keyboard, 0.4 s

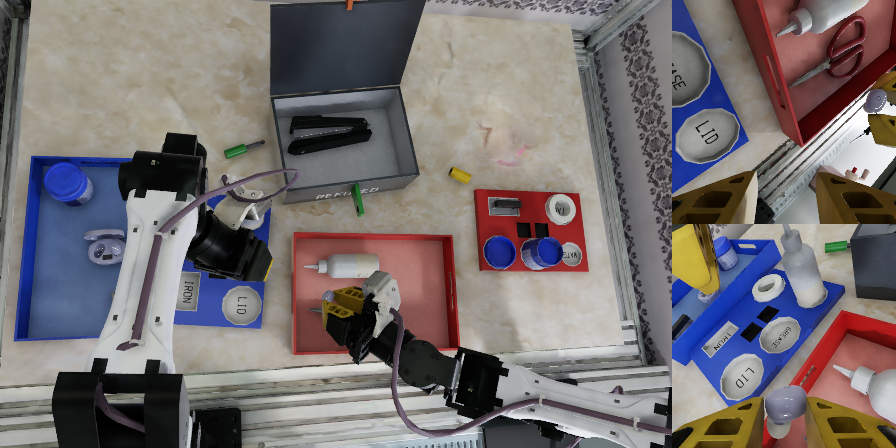R 136 741 45, -71 42 56, 70 37 61, 19. L 11 718 87, 57 78 -27, 75 -62 -22, 27. Camera 860, 18 96 22, 98 -19 0

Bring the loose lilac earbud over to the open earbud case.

R> a11 f4 w4 i2 q3 j2 x19 L> d25 f4 s8 k1 e2 l5 x1
